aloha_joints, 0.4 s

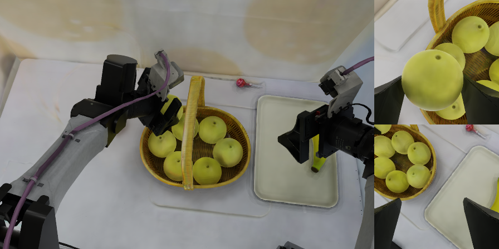R joints -25 66 69 -61 -47 -36, 263 -232 245, 64 51 -57, 50 -84 -19, 84. L joints -17 91 62 -16 31 22, 363 36 133, 43 -68 -60, -82 -58 7, 70. Camera 3 4 864, 40 -2 -92, -1 -100 2
[-0.302, 1.585, 1.075, -0.272, 0.546, 0.386, 0.80, -0.441, 1.155, 1.211, -1.065, -0.828, -0.630, 0.97]

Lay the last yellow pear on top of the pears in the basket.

[-0.304, 1.621, 1.041, -0.267, 0.540, 0.386, 0.63, -0.441, 1.155, 1.211, -1.065, -0.828, -0.630, 0.98]
